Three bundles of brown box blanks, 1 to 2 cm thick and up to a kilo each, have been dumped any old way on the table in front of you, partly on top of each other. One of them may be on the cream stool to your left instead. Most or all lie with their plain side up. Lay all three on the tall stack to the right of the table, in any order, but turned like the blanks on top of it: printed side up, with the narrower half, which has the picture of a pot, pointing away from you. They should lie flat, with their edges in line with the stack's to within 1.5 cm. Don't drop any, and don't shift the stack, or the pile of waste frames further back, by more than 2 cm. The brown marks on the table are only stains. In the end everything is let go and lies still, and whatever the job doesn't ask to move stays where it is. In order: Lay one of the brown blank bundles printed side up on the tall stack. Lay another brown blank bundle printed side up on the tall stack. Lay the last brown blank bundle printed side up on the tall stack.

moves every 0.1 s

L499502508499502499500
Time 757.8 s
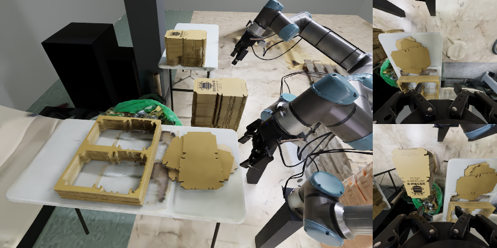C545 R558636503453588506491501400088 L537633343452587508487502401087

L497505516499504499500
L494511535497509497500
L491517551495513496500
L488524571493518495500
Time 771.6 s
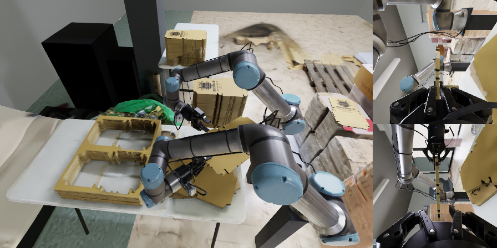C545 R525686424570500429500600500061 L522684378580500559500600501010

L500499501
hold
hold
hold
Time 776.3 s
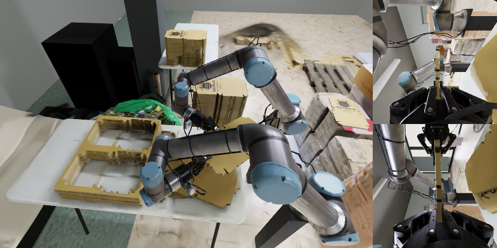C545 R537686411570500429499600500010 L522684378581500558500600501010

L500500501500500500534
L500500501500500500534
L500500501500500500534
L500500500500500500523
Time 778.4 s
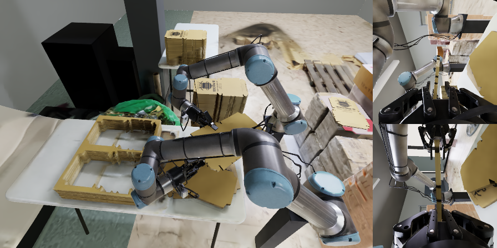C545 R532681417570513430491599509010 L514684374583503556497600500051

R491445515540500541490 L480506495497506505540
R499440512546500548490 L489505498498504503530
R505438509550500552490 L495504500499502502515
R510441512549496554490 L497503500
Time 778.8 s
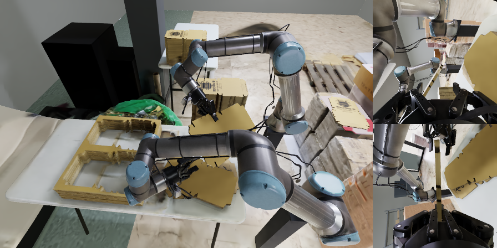C545 R532668420558560445457580542010 L511685373585507553493600498085

R513444515548492555490 L499502501
R515451522540481554490 L498508513497509508500
R516457529534471551490 L497513525494517516500
R515466538524457544490 L499521539490525526500
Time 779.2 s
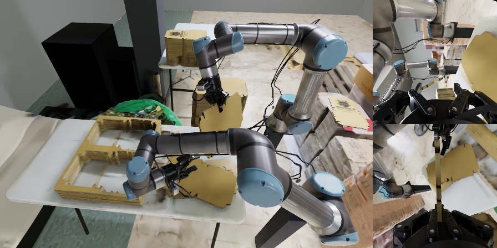C545 R536657425528594479423535554010 L510687376587513547487599497087

R514473545517447537490 L501525549488530534500
R513480553510437529490 L504528555487532540500
R512485558506431522490 L506532558487532544500
R512490564502428516490 L507536557487529547500
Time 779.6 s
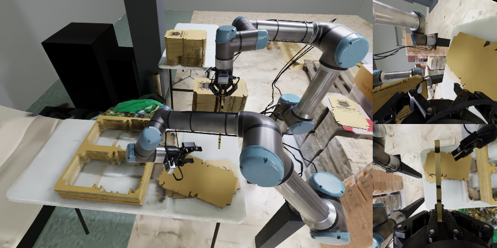C545 R539652437507600497401507512010 L511694388587544520456590494087

R511493569500426512490 L507538556488527550500
R512496576498425510490 L508542554491523552500
R513498582497423509490 L509544552493520554500
R515501593493424511490 L511547550497516555500
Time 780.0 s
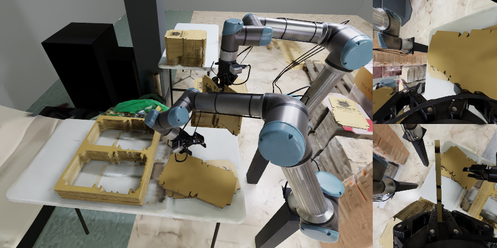C545 R542651453500600498410499457010 L513705401563578498422563500087

R517503603490423513490 L512549547500513556500
R519507616484427516490 L513547542503510552500
R521509627478431518490 L513545537506507549500
R523514638471439521490 L512537528507505539500
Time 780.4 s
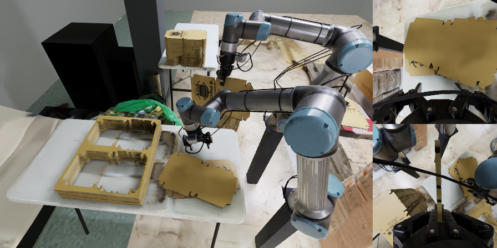C545 R544652472497599489438489422010 L515717412523597495403523509087

R526517648464447523490 L511529521507503531500
R528522656456457525490 L508518512505502520500
R530526662449466526490 L506510506503501512500
R531531666443476528490 L504505502502500507500
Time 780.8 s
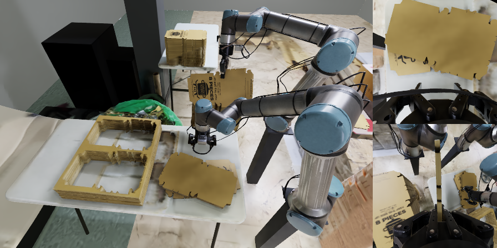C545 R548657496496594466466467412010 L517723416502600499401502512087

R533534668437485528490 L503502500501500503500
R534540667433492528490 L502501499
R534544662430498527490 L502500499
R533549652431502525490
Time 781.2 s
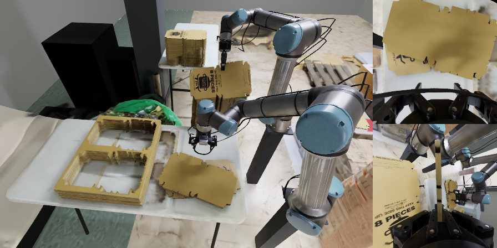C545 R554665531489565425483425437010 L517723416500600500401500512087

R531552638433504522490
R527556620442504518490
R523559606450503514490
R518558585463502510490
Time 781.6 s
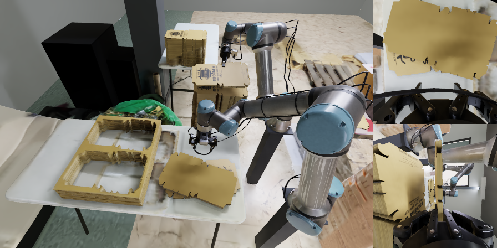C545 R561678562480518404495402482010 L518723416500600500401500512087

R514557568474502507490
R509547547484501504490
R506537531491501503490
R503524518496500502490
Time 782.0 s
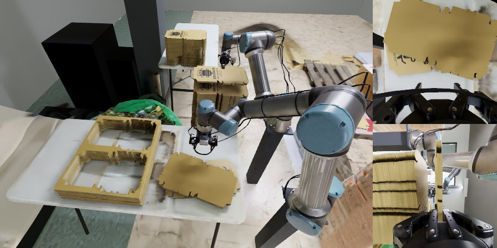C545 R563690575479501402500400499010 L518723416501600500401501512087

R502514510
R501507505
R500504502
hold
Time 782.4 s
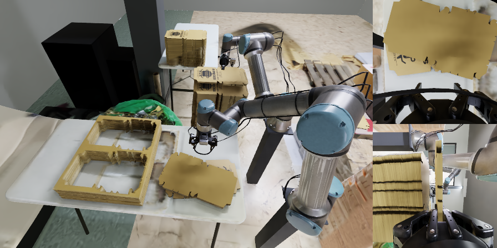C545 R564693577479500402501400500010 L518723416500600500401500512087

hold
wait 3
R500503499 L499506500
R500507500 L499511499
R500515500 L498522499
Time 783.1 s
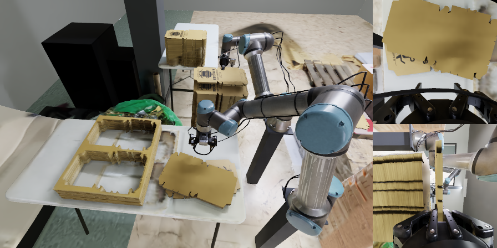C545 R564694577479500402501400500010 L517724416500600500401500512087

R500521500 L498531498500501500500
R500524499 L498538498
R500525499 L498542498
R500520499500500499530 L499541498
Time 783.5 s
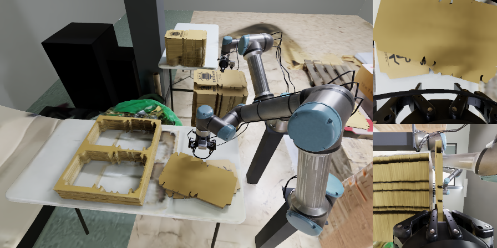C545 R564699577479500402501400500010 L517732416500600500401500513087

R500516499500500499530 L500539498
R500511500500500499530 L500532498
R500507500500500500530 L500526497
R500504506500500500526 L500517493
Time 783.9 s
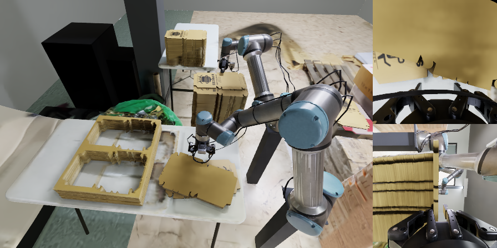C545 R564702577479500402500400500034 L516741416500600500401500513087

R501502511500500500512 L499511489
R501501525 L498506481499499500500
R502501536500501499500 L496503475
R502502543502502492540 L494502466500497500500
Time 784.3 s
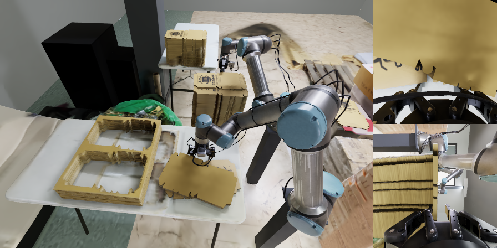C545 R564702582479500402500400500040 L516743412500600500401500512087

R501503545505504486540 L492500458500495500500
R498504538509507472540 L490500452500493500500
R496506529513510461540 L489499449500492500500
R494508520517513451540 L489499447500492500500
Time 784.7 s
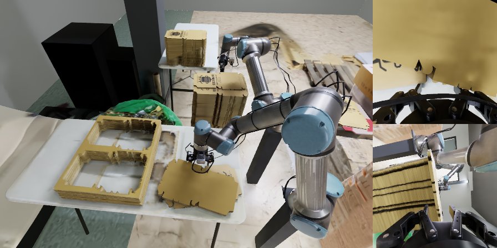C545 R564704591476511404480402494068 L513743402500600500400500508087

R493507513520515444526 L489499446499492500500
R492507506522516439512 L489499447499492500500
R491507501523517437508 L489499448499492500500
R491507495523517436505 L491499454500493500500
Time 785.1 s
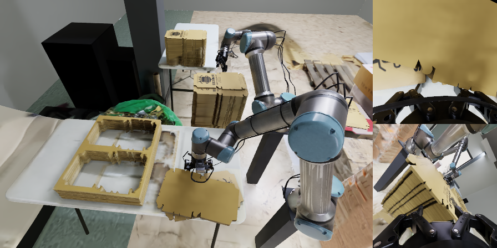C545 R562705593477539411435426484087 L510743389500600500400500501087

R491507491524517435500 L492499460500494500500
R492507488523516439500 L495499470500495500500
R492506486522516442500 L496499479500497500500
R494505488518513452500 L498498488
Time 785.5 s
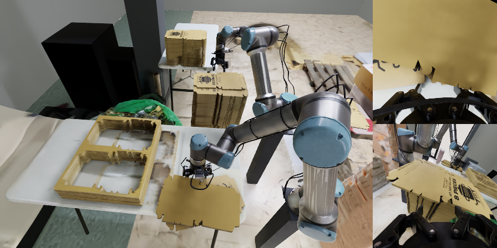C545 R560707590494563422406471484087 L509743382500600500400500497087

R495503490515511462500 L499496495
R496502493510507475500 L500493499
R498500496506504485500 L500491502
R499500498504502492500 L500490503
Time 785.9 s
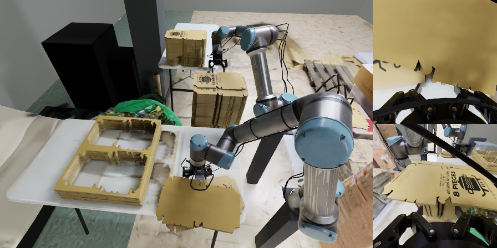C545 R559708588506570429401497489087 L509742381501600500400501496087

R499499499502501496500 L499489504
L500491503
L500494503
L500496502
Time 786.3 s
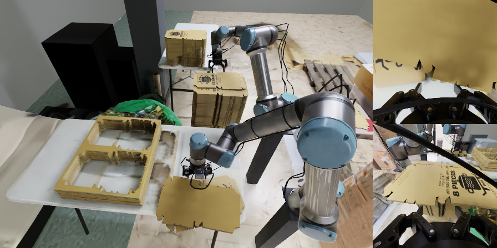C545 R559708588507570429401500490087 L509740381501600500400501496087

L500497502
L500497502
L500498501
L500498501
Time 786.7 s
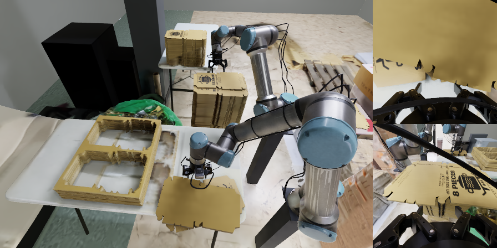C545 R559707588507571430400500490087 L509740382500600500400500496087

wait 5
R499500498 L500500499
R498500497 L500500498
R496500492 L499499493
R495500487500499500500 L499499488
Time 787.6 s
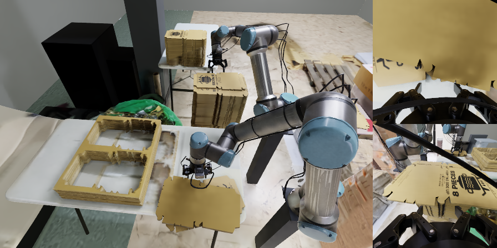C545 R559707587507570429401500490087 L509739382500600500400500496087

R495500481 L499499481
R496500476 L499499475
R497500472 L500500470
R498500470 L500501467
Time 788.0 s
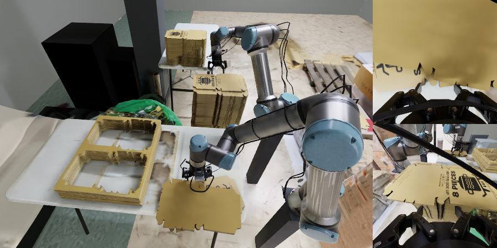C545 R558707582507570429401500489087 L508739377500600500400500496087

R499500469500499500500 L500501469
R499500468 L500501471
R499500470 L500501478
R499500471 L500501484
